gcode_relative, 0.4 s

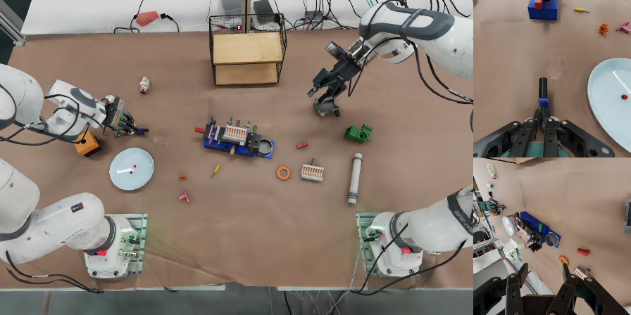R 462 -244 222, -38 61 -70, 1 -75 -66, 60. L 439 497 15, -8 -54 -84, -99 12 1, 10. Camera -57 34 1055, 33 2 -94, -1 -100 -2

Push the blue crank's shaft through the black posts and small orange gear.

T1 G91 G1 X0.0 Y0.0 Z0.0 A0.0 B0.0 C0.0 S60.3
T2 G91 G1 X-2.3 Y0.0 Z1.0 A0.0 B0.2 C-0.1 S0.1
